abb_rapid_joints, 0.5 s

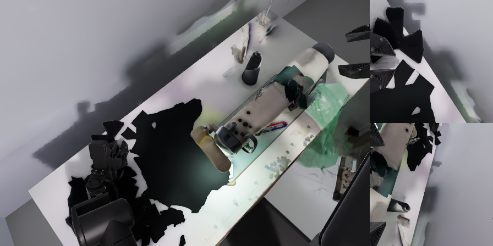R joints 33 -24 -78 -153 -17 74 81, 262 -436 340, 73 32 -60, 39 -92 -2, 108. L joints -19 18 -20 -84 1 35 -34, 575 112 28, 58 -54 -61, -68 -73 1, 24. Camera 216 134 848, 30 -28 -91, -68 -73 0
T_ROB_R: MoveAbsJ [32.9,-23.6,-77.9,-153.1,-16.8,73.8,80.6], vmax, fine, tool0;
T_ROB_R: g_MoveTo 108.0;
T_ROB_L: MoveAbsJ [-19.3,17.9,-19.6,-83.6,0.6,35.3,-34.4], vmax, fine, tool0;
T_ROB_L: g_MoveTo 23.7;

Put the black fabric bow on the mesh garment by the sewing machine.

T_ROB_L: MoveAbsJ [-20.2,19.1,-20.3,-84.7,1.4,36.9,-34.9], vmax, fine, tool0;
T_ROB_L: g_MoveTo 0.0;
